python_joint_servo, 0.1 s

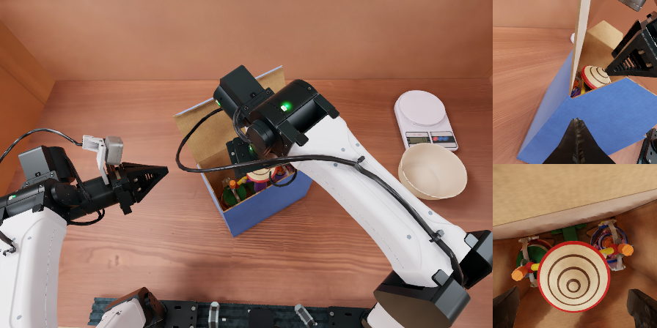R joints 44 107 115 -81 7 23, 307 6 264, 30 9 -95, 32 -95 1, 79. L joints 26 69 54 -57 74 41, 264 201 279, 51 -82 -26, -67 -57 48, 0. Camera 49 6 752, 44 5 -90, 3 -100 -4
right.servo_j([0.765, 1.866, 2.005, -1.421, 0.130, 0.408])
right.gripper.move(0.079)
left.servo_j([0.453, 1.196, 0.946, -0.993, 1.296, 0.708])
left.gripper.move(0.000)

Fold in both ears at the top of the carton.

right.servo_j([0.765, 1.862, 2.026, -1.418, 0.135, 0.407])
right.gripper.move(0.078)
